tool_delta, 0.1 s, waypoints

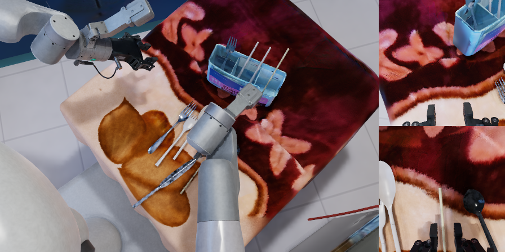R 72 958 251, 14 98 17, 78 0 -62, 18. L -99 850 442, 60 74 30, 44 0 -90, 32. Camera 1020, 0 96 29, 100 0 0

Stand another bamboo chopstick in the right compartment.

R492499504500495500501 L500500500501501499501
